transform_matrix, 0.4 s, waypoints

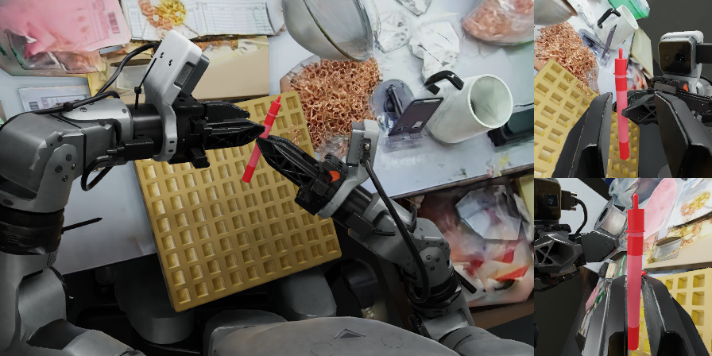R 250 26 308, 62 77 -16, 38 -48 -79, 10. L 268 56 337, 13 -96 -23, -60 -26 75, 29. Camera 164 206 856, 8 -31 -95, -4 -95 31
right matrix: 0.683 0.382 0.622 0.250 -0.429 -0.480 0.765 0.026 0.591 -0.790 -0.164 0.308; gripper: 0.010
left matrix: 0.788 -0.602 0.129 0.268 -0.044 -0.264 -0.964 0.056 0.614 0.754 -0.235 0.337; gripper: 0.029

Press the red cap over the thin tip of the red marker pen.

right matrix: 0.683 0.384 0.622 0.250 -0.428 -0.480 0.766 0.026 0.592 -0.789 -0.163 0.309; gripper: 0.000
left matrix: 0.817 -0.572 0.064 0.272 -0.292 -0.508 -0.810 0.115 0.497 0.644 -0.582 0.321; gripper: 0.030
